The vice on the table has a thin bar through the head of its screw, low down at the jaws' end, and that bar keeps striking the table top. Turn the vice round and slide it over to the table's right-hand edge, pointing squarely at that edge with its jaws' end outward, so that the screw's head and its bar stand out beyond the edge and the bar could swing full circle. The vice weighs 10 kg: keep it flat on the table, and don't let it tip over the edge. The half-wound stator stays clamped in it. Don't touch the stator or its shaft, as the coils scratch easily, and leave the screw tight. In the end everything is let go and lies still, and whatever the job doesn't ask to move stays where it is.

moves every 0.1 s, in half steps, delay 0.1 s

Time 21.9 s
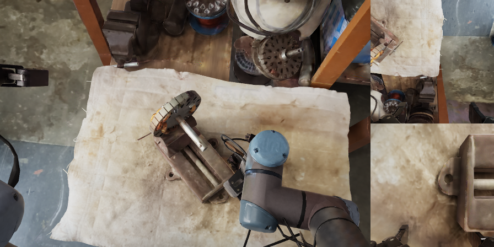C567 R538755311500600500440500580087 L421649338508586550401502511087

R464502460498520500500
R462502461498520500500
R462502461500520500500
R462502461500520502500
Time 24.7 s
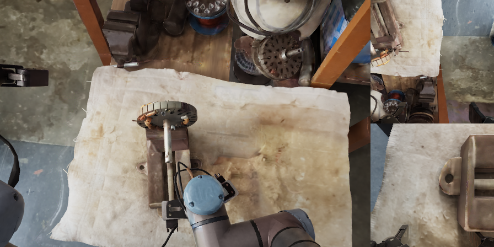C567 R504755288500600500494500600087 L421649338508586550401502511087

R449498490500520502500
R449498492500520502500
R447498492500520502500
R447498492500520500500
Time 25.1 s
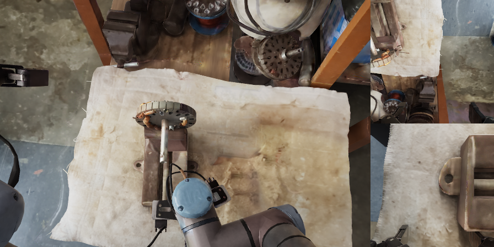C567 R498755287500600500504500600087 L421649338508586550401502511087

R450498494500518500500
R448498494500518500500
R448498496500518500500
R449498498500520500500
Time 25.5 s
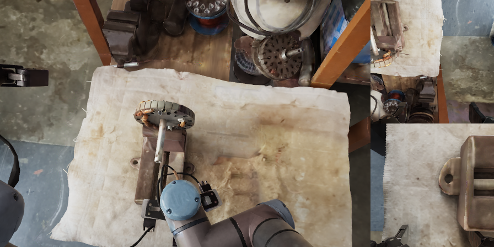C567 R493755286500600500511500599087 L421649338508586550401502511087

R447498498500520500500
R447498500500520500500
R447498500500520502500
R449498500500520502500
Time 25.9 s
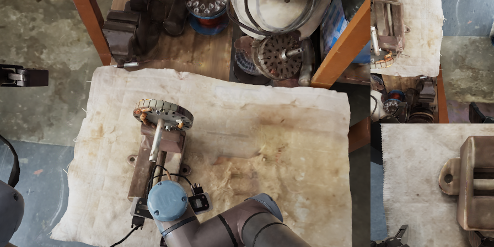C567 R487754286501600500520500598087 L421649338508586550401502511087

R449498502500520502500
R448498504500520500500
R448498506500520500500
R446498506500520500500
